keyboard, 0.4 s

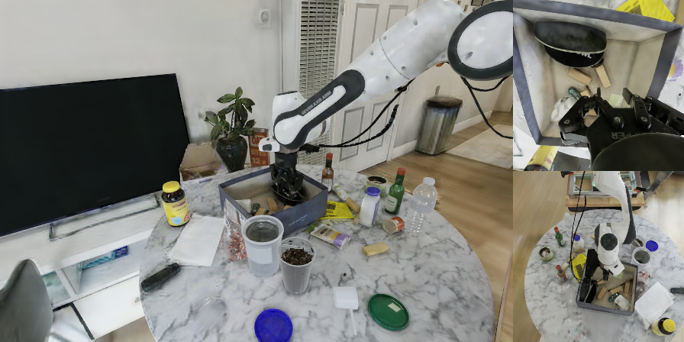R 81 468 751, -1 100 0, 62 0 -79, 55. Camera 577, -2 45 89, 100 5 0

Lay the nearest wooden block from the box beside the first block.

> x1
